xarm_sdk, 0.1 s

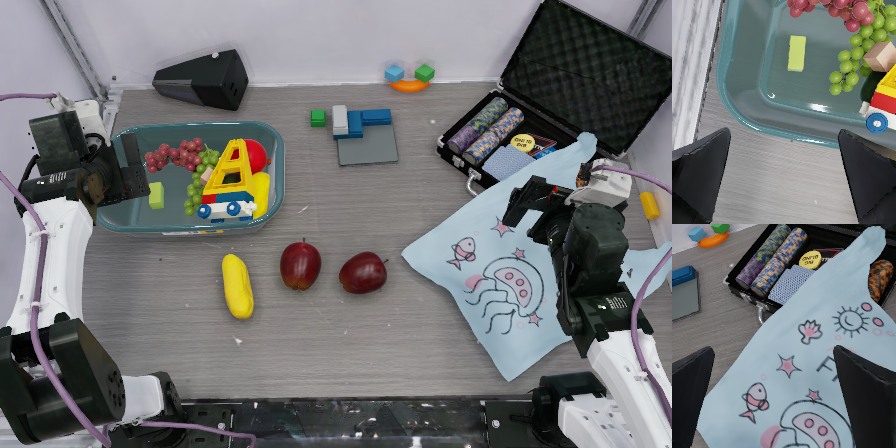R 302 -295 217, 97 -10 -23, -15 -96 -23, 85. L 352 397 200, 70 15 -70, 23 -97 1, 79. Camera -172 14 970, 50 2 -87, 0 -100 -2
right.set_servo_cartesian([302.0, -295.4, 217.5, -135.5, -71.0, -52.0])
right.set_gripper_position(846)
left.set_servo_cartesian([352.0, 396.7, 199.9, 179.1, -45.8, 13.6])
left.set_gripper_position(794)

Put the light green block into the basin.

right.set_servo_cartesian([302.1, -295.4, 217.8, -135.3, -71.0, -52.2])
left.set_servo_cartesian([315.4, 395.4, 192.2, 179.5, -41.2, 16.1])
left.set_gripper_position(849)
